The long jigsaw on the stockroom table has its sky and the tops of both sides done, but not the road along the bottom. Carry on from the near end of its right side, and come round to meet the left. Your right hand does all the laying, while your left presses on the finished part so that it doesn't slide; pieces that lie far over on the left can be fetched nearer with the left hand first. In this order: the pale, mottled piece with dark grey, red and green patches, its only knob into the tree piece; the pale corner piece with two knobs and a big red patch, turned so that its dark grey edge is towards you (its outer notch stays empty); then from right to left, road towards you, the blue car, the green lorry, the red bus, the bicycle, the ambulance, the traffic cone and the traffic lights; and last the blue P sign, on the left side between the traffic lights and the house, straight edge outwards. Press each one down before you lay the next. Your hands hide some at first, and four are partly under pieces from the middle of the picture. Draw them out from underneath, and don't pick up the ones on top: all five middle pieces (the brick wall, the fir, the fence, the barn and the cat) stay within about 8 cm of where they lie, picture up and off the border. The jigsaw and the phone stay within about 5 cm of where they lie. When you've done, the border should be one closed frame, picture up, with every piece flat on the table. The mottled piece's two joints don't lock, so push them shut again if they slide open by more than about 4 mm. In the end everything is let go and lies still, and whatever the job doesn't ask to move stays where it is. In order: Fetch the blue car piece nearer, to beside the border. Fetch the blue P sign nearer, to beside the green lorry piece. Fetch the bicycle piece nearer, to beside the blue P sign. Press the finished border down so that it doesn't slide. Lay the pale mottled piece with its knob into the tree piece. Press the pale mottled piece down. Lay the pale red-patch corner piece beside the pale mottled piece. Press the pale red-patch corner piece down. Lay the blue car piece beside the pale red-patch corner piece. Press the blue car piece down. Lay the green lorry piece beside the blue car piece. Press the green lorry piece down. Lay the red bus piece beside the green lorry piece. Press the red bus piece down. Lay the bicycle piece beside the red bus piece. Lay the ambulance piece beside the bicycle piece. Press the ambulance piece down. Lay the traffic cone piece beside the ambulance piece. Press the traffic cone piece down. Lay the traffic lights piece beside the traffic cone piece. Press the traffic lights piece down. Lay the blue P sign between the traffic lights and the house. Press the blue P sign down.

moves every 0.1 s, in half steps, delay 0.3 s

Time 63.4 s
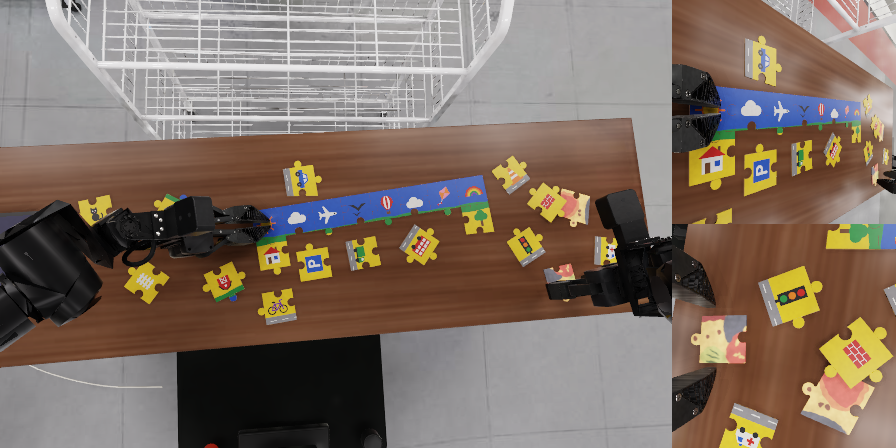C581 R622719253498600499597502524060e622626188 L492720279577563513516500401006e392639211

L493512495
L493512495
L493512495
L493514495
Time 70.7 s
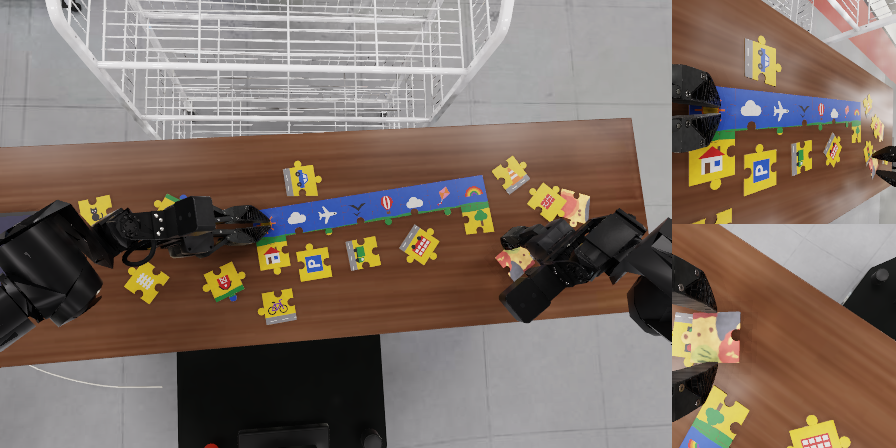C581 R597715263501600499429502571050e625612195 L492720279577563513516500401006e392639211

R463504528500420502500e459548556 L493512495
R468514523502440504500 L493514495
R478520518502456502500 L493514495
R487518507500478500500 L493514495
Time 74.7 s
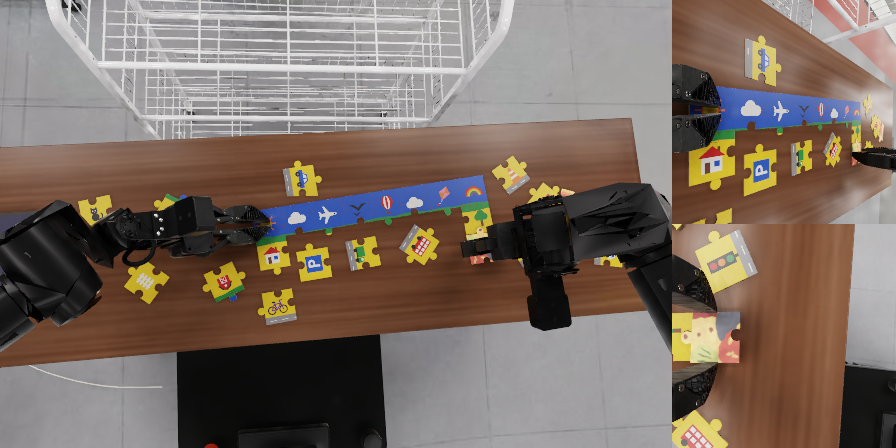C581 R586721269502600501401502484050e615625211 L492720279577563513516500401006e392639211

R498504500 L493512495
R500504498 L493514495
L493514495
L493514495
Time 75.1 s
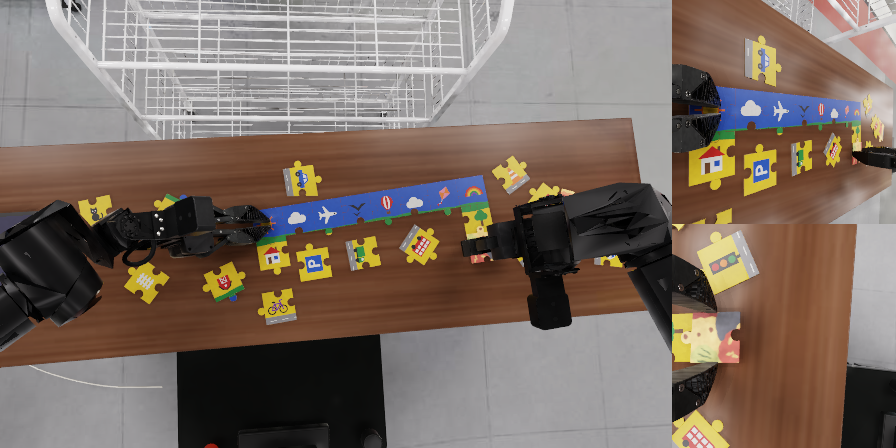C581 R586721269502600501401502484050e615625211 L492720279577563513516500401006e392639211

L493512495
L493512495
L493512495
L493510495
L493510495
R500498500 L493510495
R500492500 L493510495
R500494500 L493510495
R502496500 L493510495
L493510495
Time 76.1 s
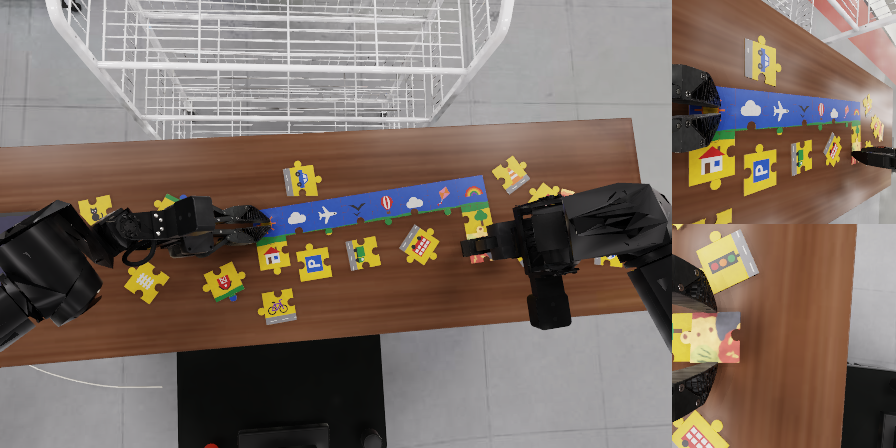C581 R586721269502600501401502484050e615625211 L492720279577563513516500401006e392639211

L493510495
L493510495
L493510495
L493510495
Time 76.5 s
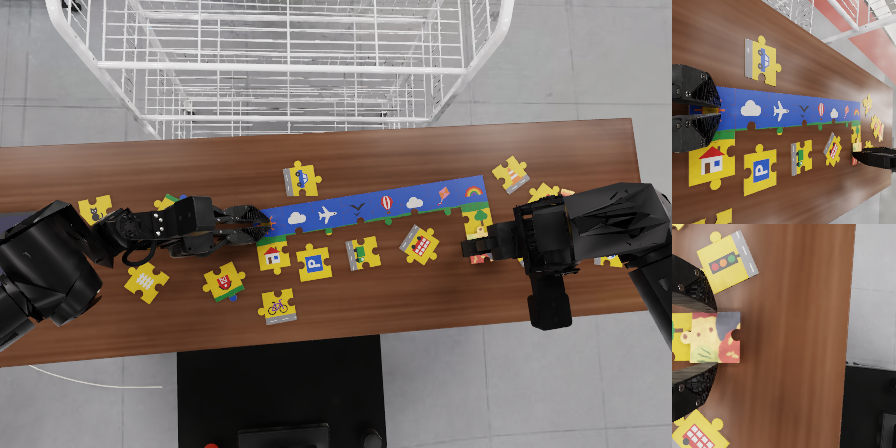C581 R586721269502600501401502484050e615624211 L492720279577563513516500401006e392639211

L493510495
L493510495
L493510495
L493510495
L493510495
L493510495
L493512495
L493512495
L493512495
R500502500 L493512495
L493512495
R500504500e504488504 L493512495
R500504500e504488504 L493512495
R502502502 L493514495
L493514495
R500504502 L493512495
R500504502 L493512495
L493512495
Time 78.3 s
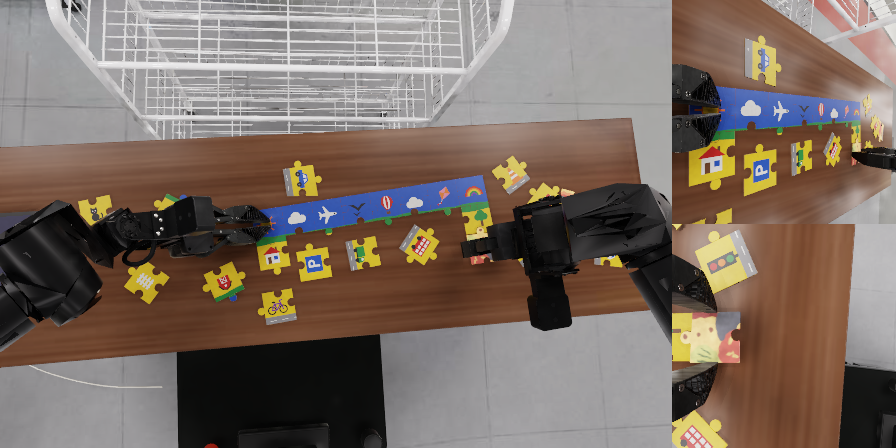C581 R586721269502600501401502484050e615623211 L492720279577562513516500401006e392639211

L493510495
L493510495
L493510495
L493508495
L493508495
L493508495
L493510495
R498500500500502500514 L493510495
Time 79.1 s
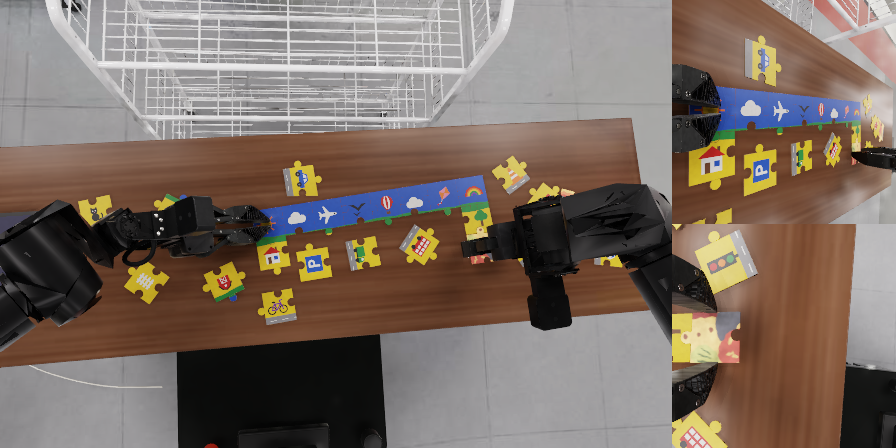C581 R586722269502600501401502484050e615623211 L492720279577563513516500401006e392639211

R498500500500502500509 L493512495
R500498498500500500507 L493514495
R500496498 L493514495
R500486500 L493514495
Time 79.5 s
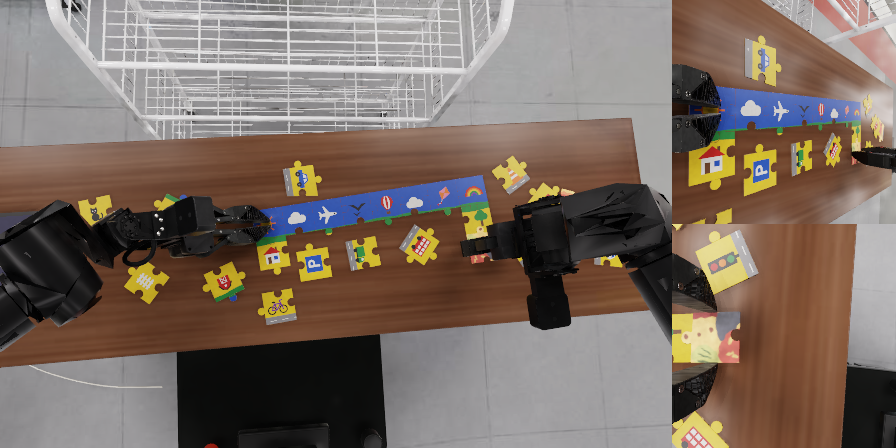C581 R586722269502600501401502484054e615623211 L492720279577563513516500401006e392639211

R502476500 L493514495
R502480516500500498470 L493512495
R499490530500500496470 L493512495
R494502523500500498476 L493510495
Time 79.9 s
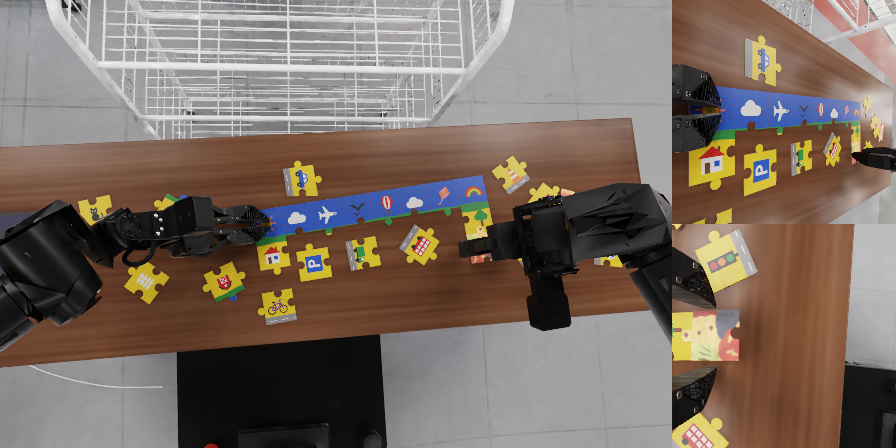C581 R586720269502600501401502484058e615623212 L492720279577562513516500401006e392639211

R497510508500500500490 L493510495
R502510500 L493510495
R500508498e502490504 L493510495
R500504498e502488504 L493508495
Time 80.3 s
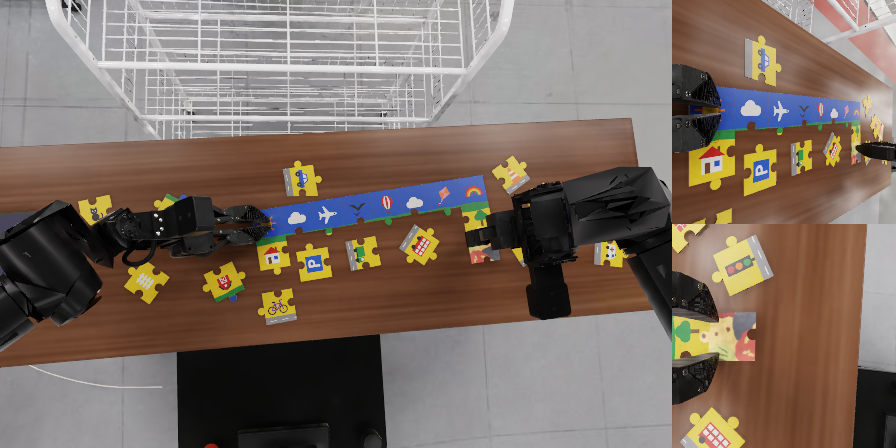C581 R586719273503600501401503484030e614623215 L492720279577562513516500401006e392639211

L493508495
L493510495
L493510495
L493512495
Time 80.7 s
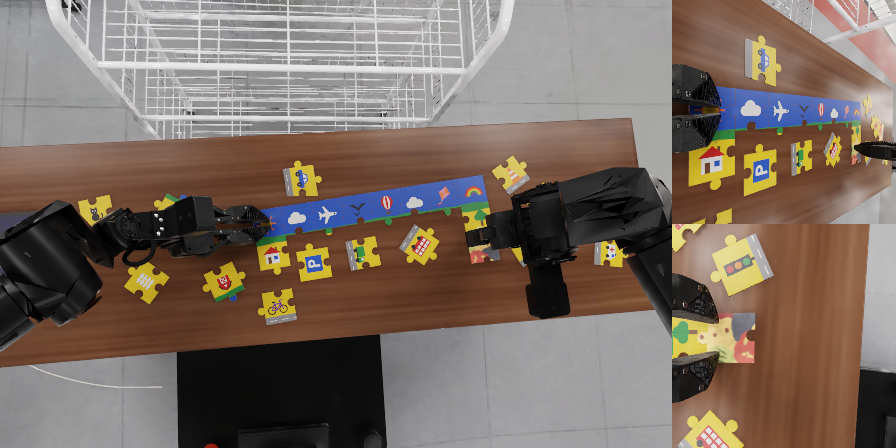C581 R586720273503600501401503484029e614622215 L492720279577563513516500401006e392639211

L493512495
L493514495
L493514495
L493514495
L493514495
R500492498 L493512495
R500482498 L493512495
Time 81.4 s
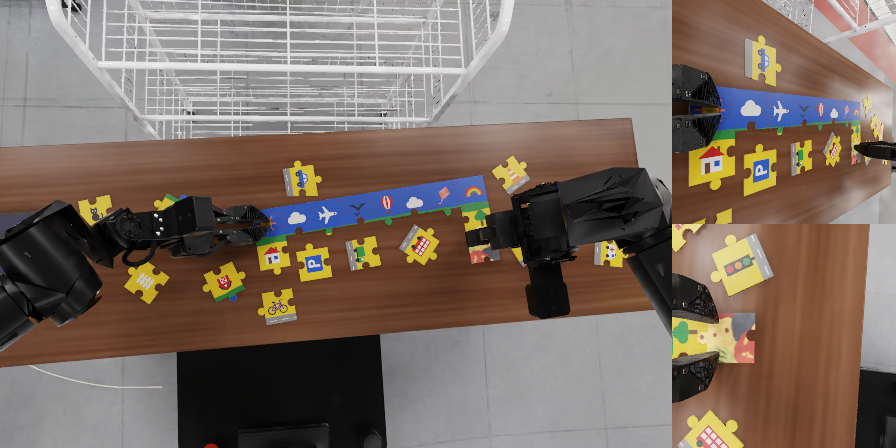C581 R586720273503600501401503484029e614622215 L492720279577562513516500401006e392639211

R519472504500488500508 L493510495
R537466510500476500508 L493510495
R562474522500462500515 L493508495
R581486528500450500512 L493508495
R599490530500436500517e524436496 L493508495
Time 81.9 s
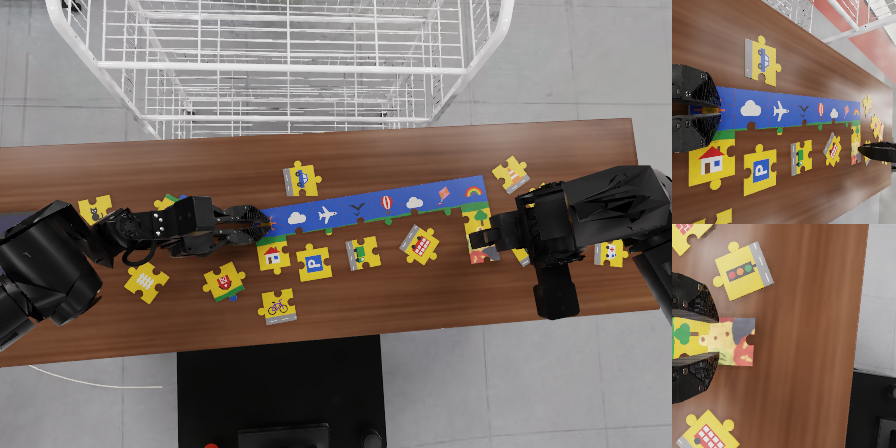C581 R588717272503600500403503478032e614620215 L492720279577563513516500401006e392639211

R620490532498420500512e530428483 L493510495
R640488534498406500516e533434469 L493512495
R653488527494394499512e532450461 L493512495
R654490509490394497508e527466463 L493514495
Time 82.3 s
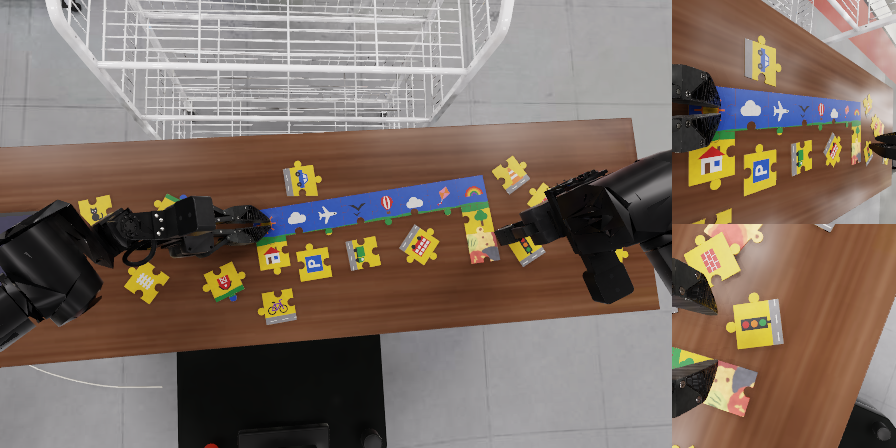C581 R600716278502600502411503454048e616615216 L492720279577563513516500401006e392639211

R650496493487402493500e516482476 L493514495
R623510488487430493500 L493514495
R590522495493454495500 L493512495
R542522502498482498500 L493512495
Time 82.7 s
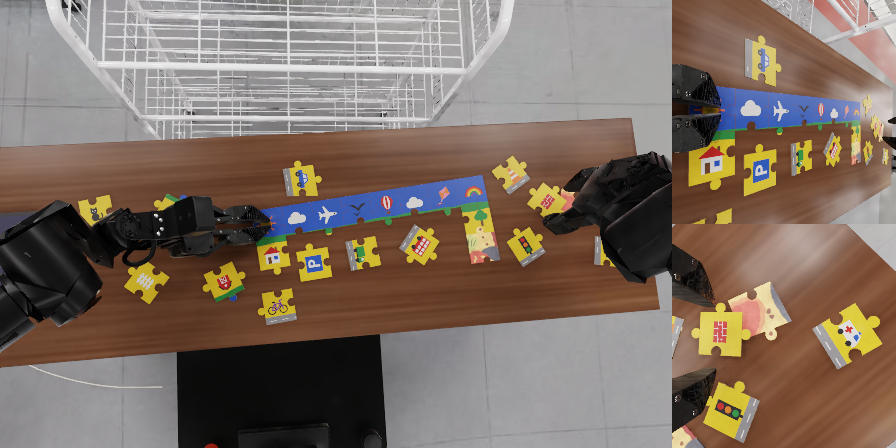C581 R620715287499600506447504415062e620609212 L492720279577562513516500401006e392639211

R508518501 L493512495
R498508500 L493510495
L493510495
L493510495
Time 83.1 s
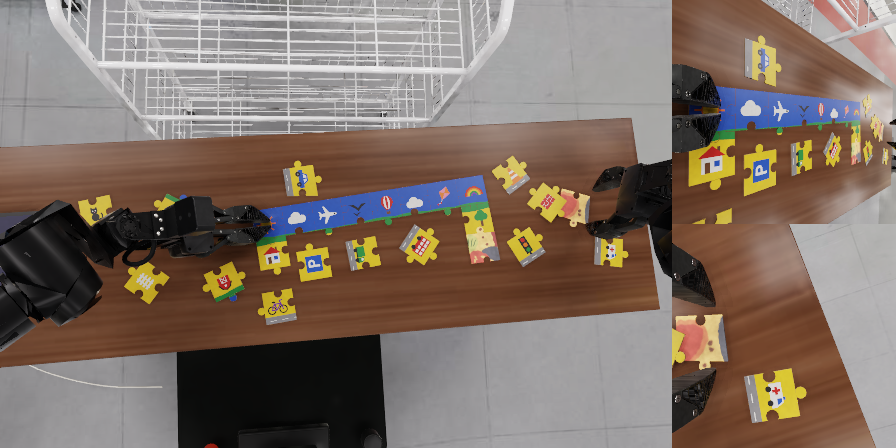C581 R635718286501600501473501404062e619609213 L492720279577562513516500401006e392639211

L493510495
L493510495
L493510495
L493510495
L493510495
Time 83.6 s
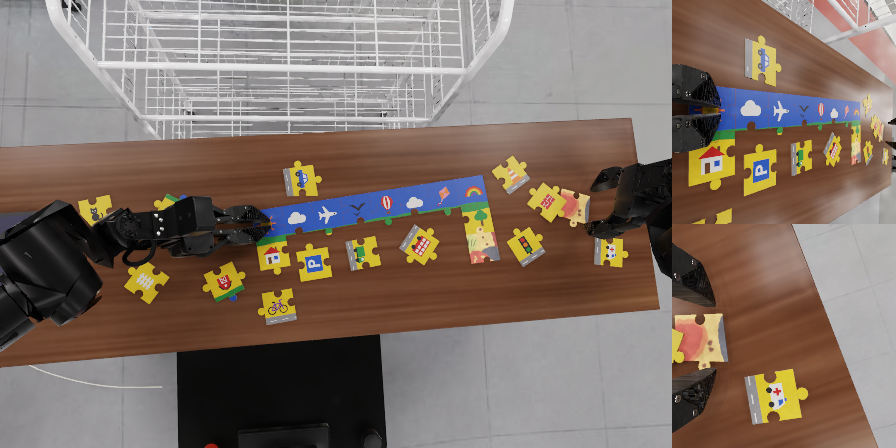C581 R635719286501600501473501404062e619610213 L492720279577563513516500401006e392639211

L493510495
R498504500 L493510495
R498508502 L493510495
R498508500 L493510495
R498508500 L493510495
R498508500 L493512495
R498508502 L493512495
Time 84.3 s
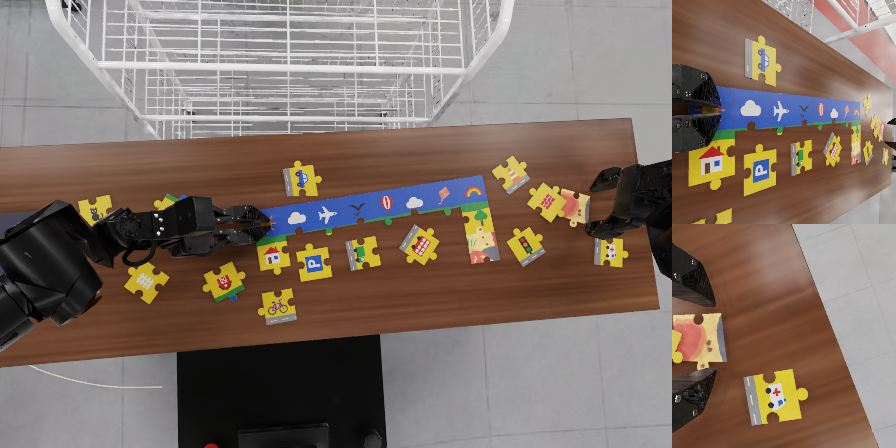C581 R635720286500600501473501404062e619610213 L492720279577563513516500401006e392639211

R498510502 L493512495
R500512500e495494511 L493512495
R500510500e497490510 L493512495
L493512495
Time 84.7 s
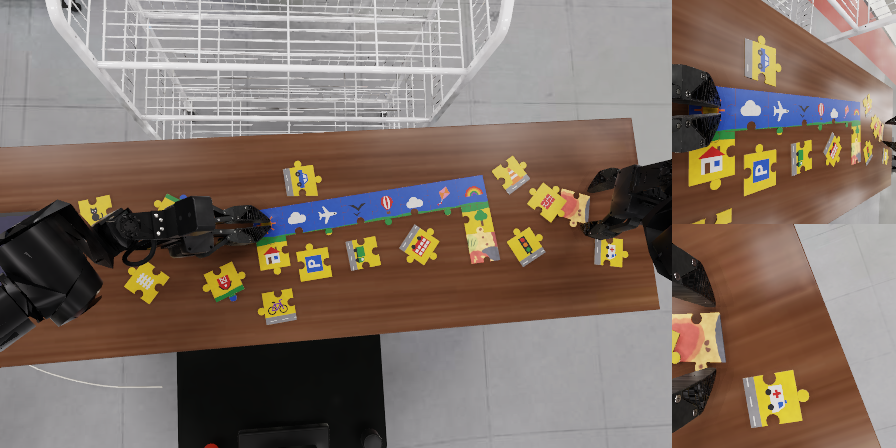C581 R635721286500600501473501404062e618611214 L492720279577563513516500401006e392639211

R500500502502500498492 L493512495
R500498502502500498492 L493514495
R500498500500500500488 L493514495
R500500500500500500491 L493514495
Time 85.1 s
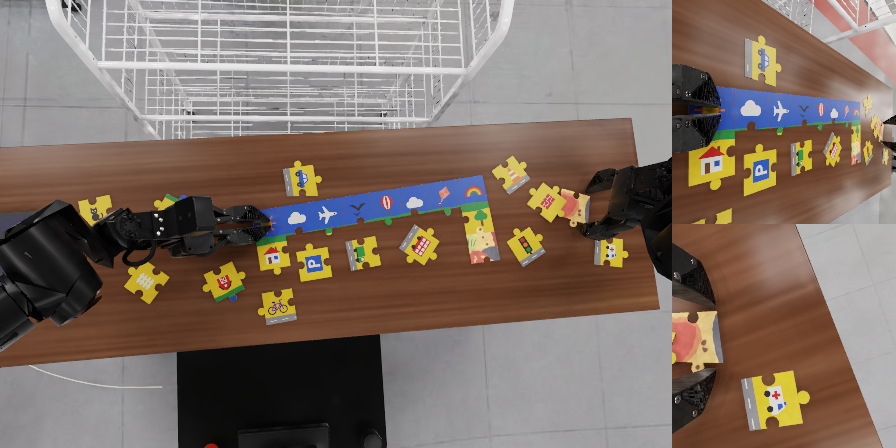C581 R634723286500600501473501404063e618610216 L492720279577563513516500401006e392639211

R500500500500500500487 L493512495
R500502500500498500489 L493512495
R500496500500498498491 L493510495
R500492500500500498493e500486504 L493510495
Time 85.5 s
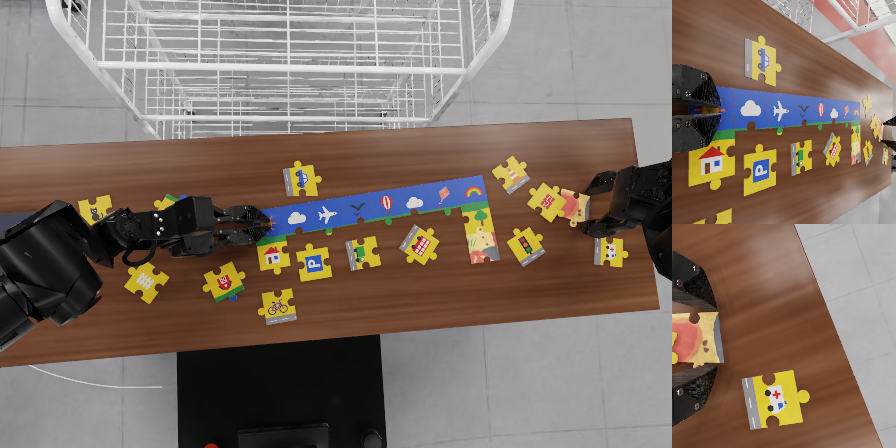C581 R635722286500600502472502404053e618610215 L492720279577562513516500401006e392639211

R502488500500500500494e502484502 L493510495
R508484501500500500494 L493510495
R533490485500500500504 L493510495
R559496468 L493508495
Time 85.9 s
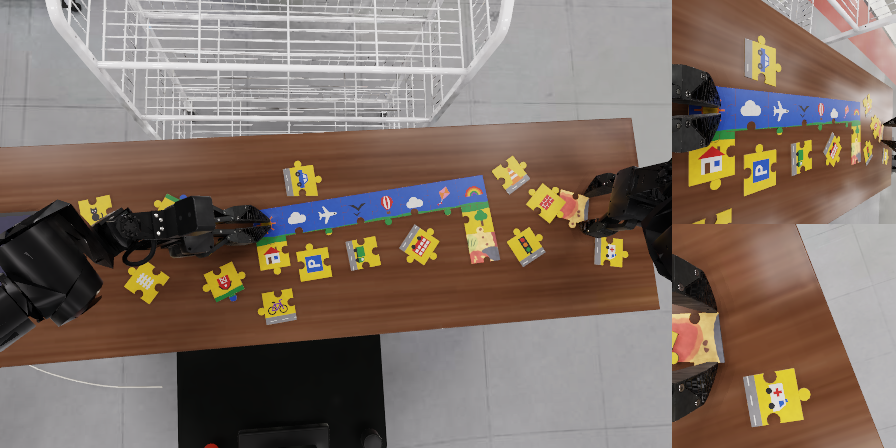C581 R634721286500600501473502404050e618609215 L492720279577563513516500401006e392639211

R567498465 L493508495
R550498473 L493510495
R523498488 L493510495
R512500495 L493512495
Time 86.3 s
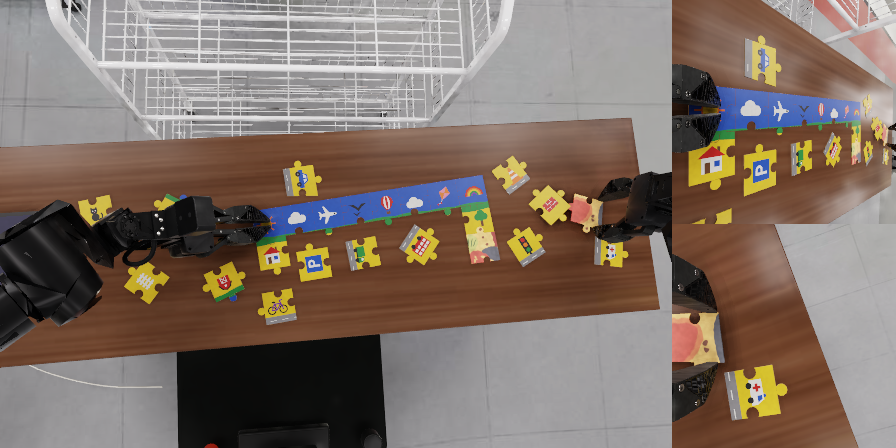C581 R641719283500600502473502404050e620607213 L492720279577563513516500401006e392639211

L493514495
L493514495
L493514495
L493514495
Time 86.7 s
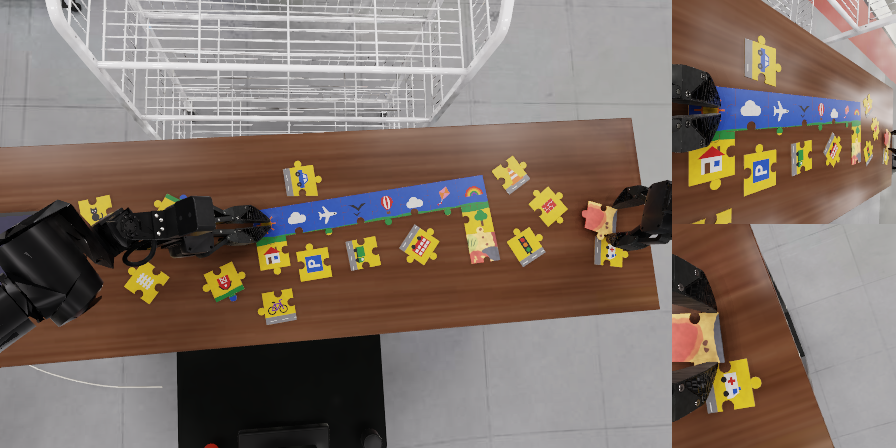C581 R646719280500600502472502404050e620607212 L492720279577563513516500401006e392639211

L493512495
L493512495
R481486492500510500500 L493512495
R464474483500520500500 L493510495
R433470474502534502500 L493510495
R414474466502546502500 L493510495
R395486456502552502500 L493510495
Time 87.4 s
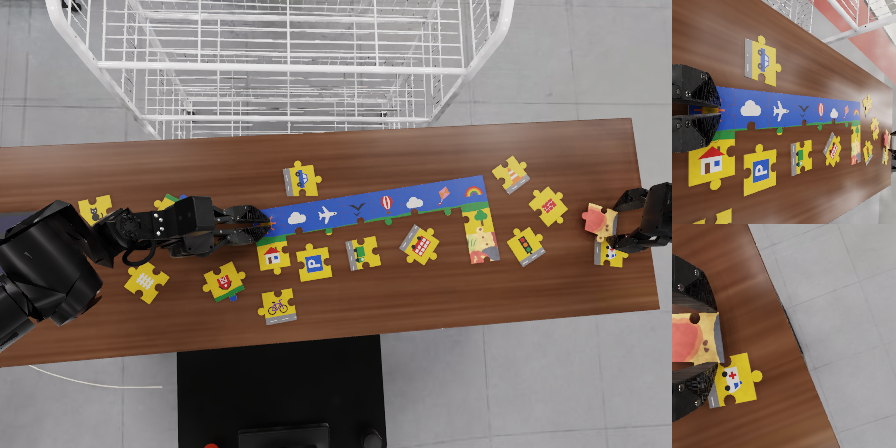C581 R645718278502600501467501405050e621606210 L492720279577562513516500401006e392639211

R389492453502556502500 L493510495
R388496447500558502500 L493510495
R399496452500554500500 L493510495
R437496470500532500500 L493510495
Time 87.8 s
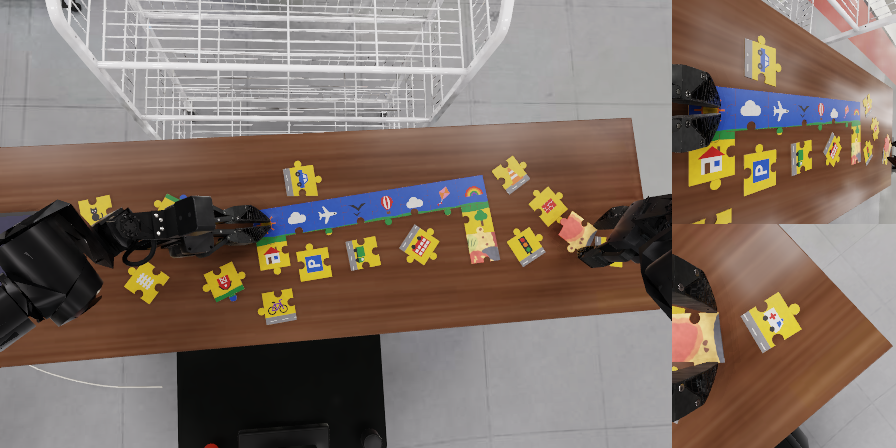C581 R628715270502600502436502423050e624602203 L492720279577563513516500401006e392639211

R435496468500536500500 L493510495
R423498457500550500500 L493510495
R438496464498538500500 L493510495
R438504464498538500500 L493510495
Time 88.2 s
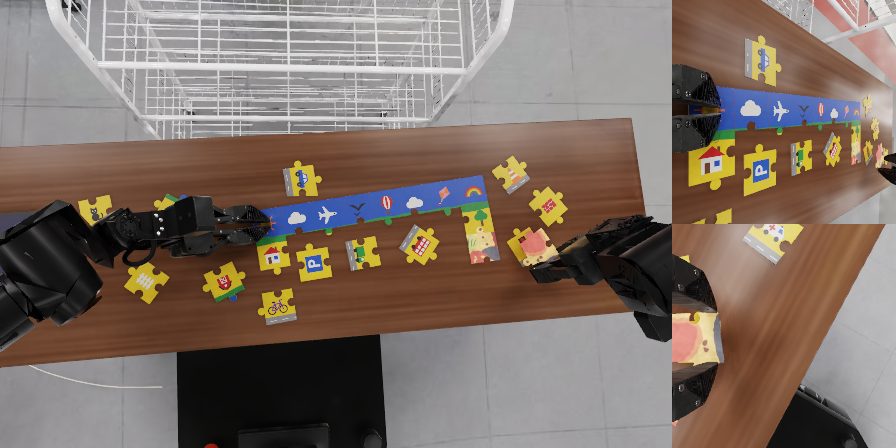C581 R610715262501600502414502449050e624602204 L492720279577563513516500401006e392639211

R428514461500546500500 L493510495
R438524458498538500500 L493512495
R454528462498528500500 L493512495
R478522480498514500500 L493512495
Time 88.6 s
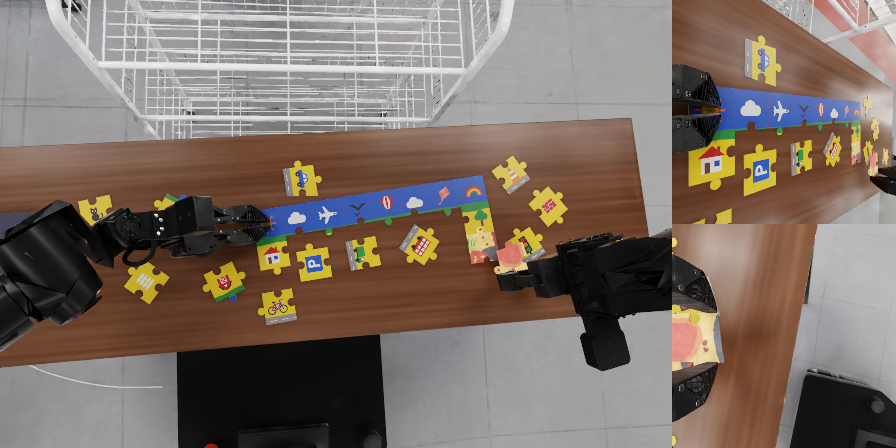C581 R596715256501600502402502478050e625602203 L492720279577563513516500401006e392639211

R493516487 L493512495
R500506500 L493512495
L493514495
L493514495
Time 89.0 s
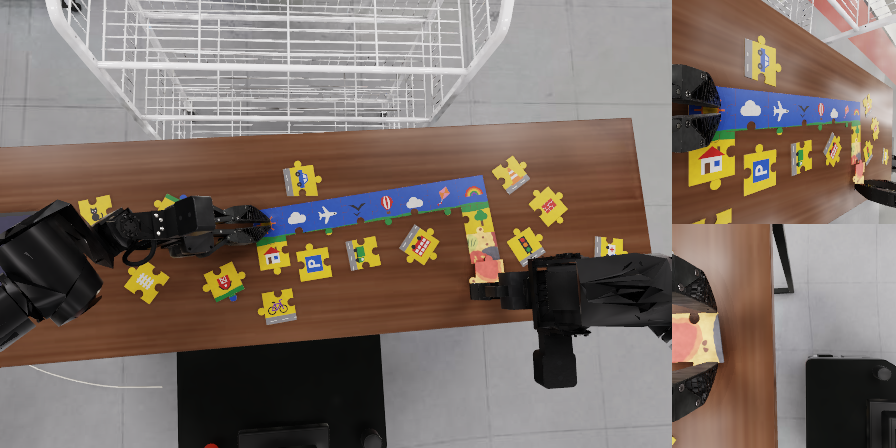C581 R588719250501600500400501494050e625604201 L492720279577563513516500401006e392639211

L493514495
L493512495
L493512495
L493510495
L493510495
R500502498 L493510495
R502504496 L493510495
R502504498 L493508495
R502504498 L493508495
R502504500 L493508495
R500504500 L493510495
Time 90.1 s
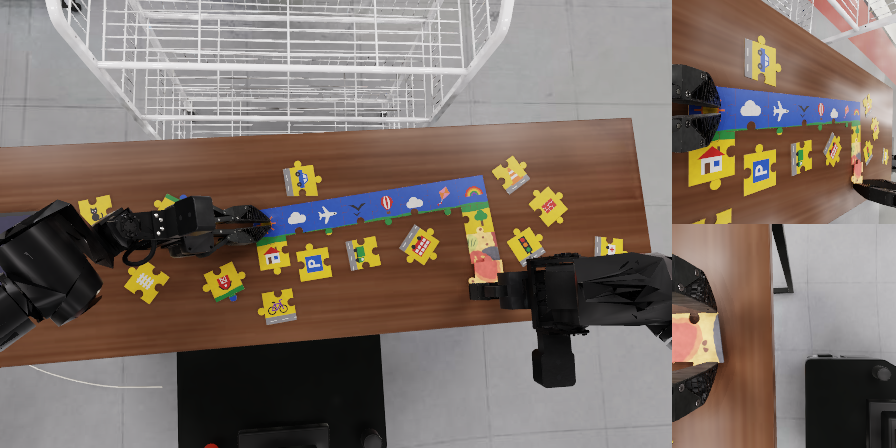C581 R588720250501600500400501494050e625604202 L492720279577563513516500401006e392639211

R500504500 L493512495
R500504498 L493512495
R502504498 L493514495
R500504500 L493514495
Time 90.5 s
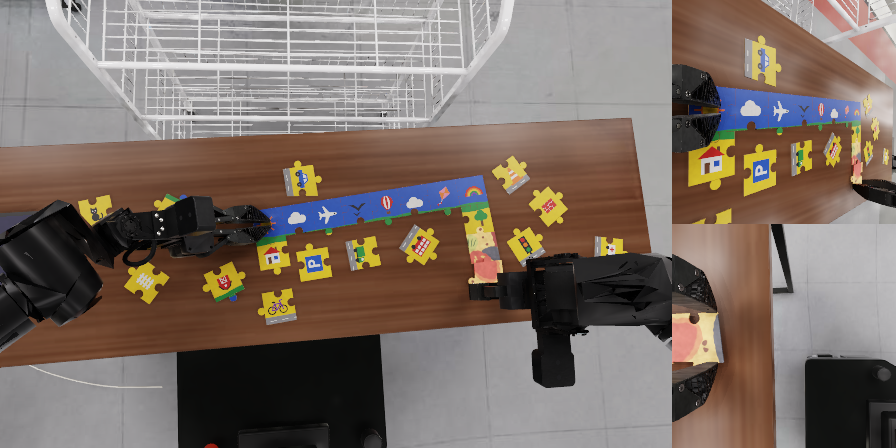C581 R588721250501600500400501494050e625604202 L492720279577563513516500401006e392639211

R500504500 L493514495
L493514495
L493512495
L493512495
L493510495
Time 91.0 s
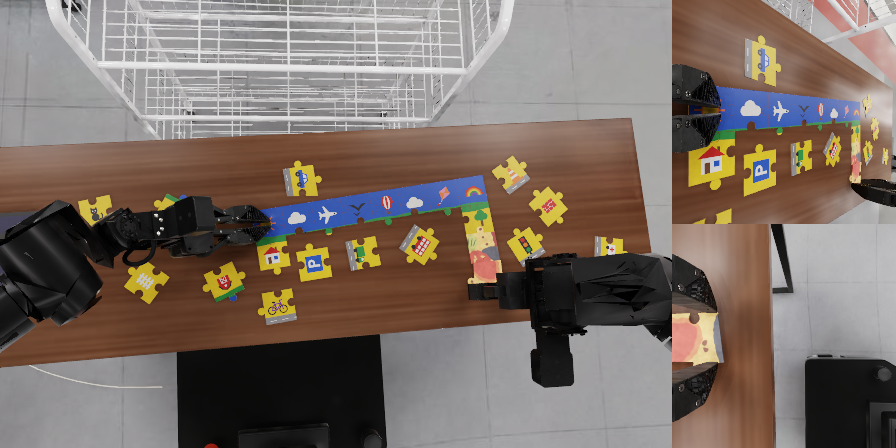C581 R588721250501600500400501494050e624605202 L492720279577563513516500401006e392639211

L493510495
L493510495
L493510495
R500500500500500500514 L493510495
R500500500500500500509 L493508495
R500500500500500500507 L493510495
R500498500 L493510495
R500488500 L493510495
R500478500 L493510495
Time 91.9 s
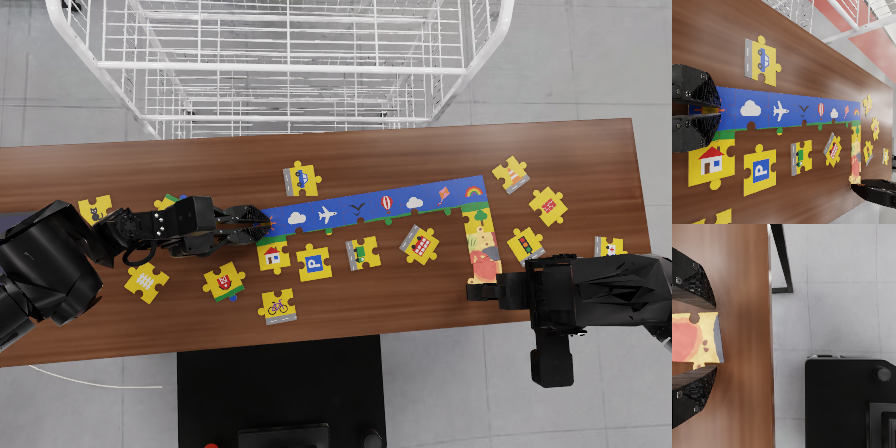C581 R588721250501600500400501494058e625605202 L492720279577563513516500401006e392639211

R496480537502500496470 L493512495
R491488575501500494470 L493512495
R490500561502498498475 L493512495
R498508524502500500490 L493512495
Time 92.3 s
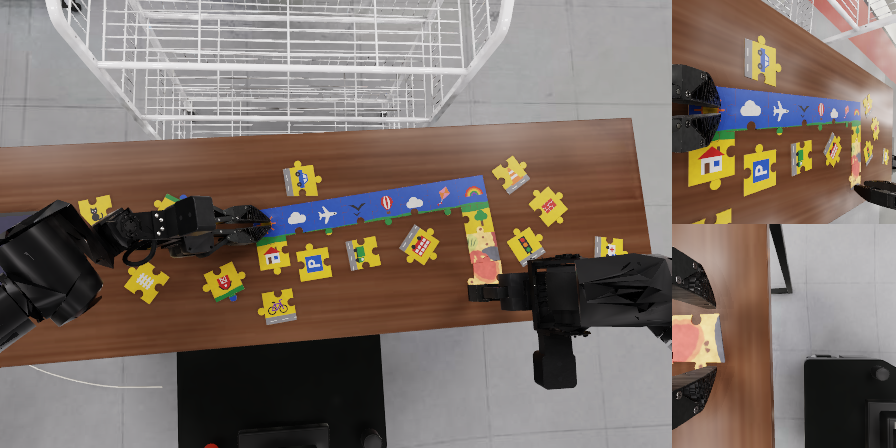C581 R589719250502600500400502495056e624604202 L492720279577563513516500401006e392639211

R502510500 L493514495
R500508498 L493514495
R500504500 L493514495
L493512495
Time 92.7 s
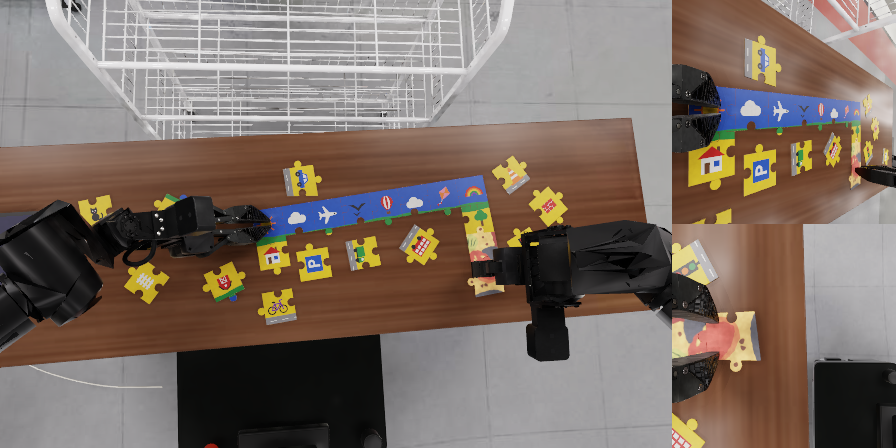C581 R587720259504600501400504494029e622606208 L492720279577563513516500401006e392639211

L493512495
L493510495
L493510495
L493510495
L493510495
L493508495
R500492500 L493508495
R500484500 L493510495
R481472510500498500508 L493510495
R462466520500498500508 L493512495
